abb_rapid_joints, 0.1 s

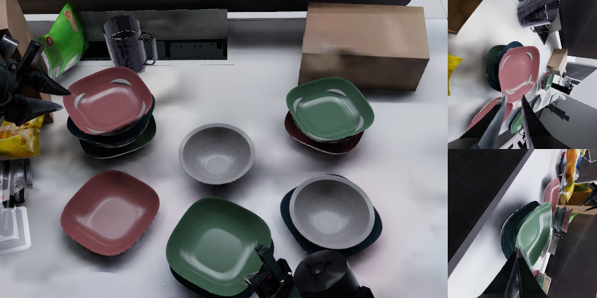R joints 45 87 26 23 0 -88, 261 -38 51, 54 57 -62, 45 42 79, 2. L joints 7 136 131 -65 41 -29, 541 266 146, 35 -61 -71, 36 -61 71, 27. Camera 7 0 708, 60 0 -80, -3 -100 -2
T_ROB_R: MoveAbsJ [45.1,86.9,26.3,23.2,0.1,-88.2], vmax, fine, tool0;
T_ROB_R: g_MoveTo 1.8;
T_ROB_L: MoveAbsJ [6.6,136.1,131.4,-64.6,40.8,-29.1], vmax, fine, tool0;
T_ROB_L: g_MoveTo 27.5;

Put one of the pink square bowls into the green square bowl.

T_ROB_R: MoveAbsJ [44.7,87.0,25.5,24.2,-0.9,-89.0], vmax, fine, tool0;
T_ROB_R: g_MoveTo 28.9;
T_ROB_L: g_MoveTo 28.9;
